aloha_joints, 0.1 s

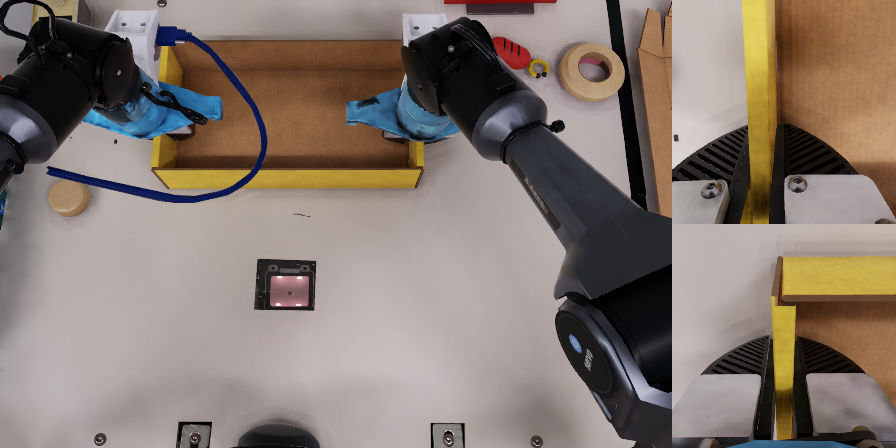R joints 23 120 -92 -5 56 26, 424 -119 167, 19 0 -98, 0 100 0, 9. L joints -16 115 -86 4 53 -18, 426 181 175, 21 0 -98, 0 -100 1, 10. Camera 122 -29 834, 27 1 -96, 0 -100 -1
[-0.286, 2.011, -1.493, 0.063, 0.932, -0.312, 0.11, 0.405, 2.100, -1.603, -0.087, 0.981, 0.456, 0.09]

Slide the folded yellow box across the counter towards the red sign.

[-0.271, 2.048, -1.542, 0.073, 0.881, -0.304, 0.09, 0.397, 2.130, -1.645, -0.110, 0.935, 0.462, 0.07]
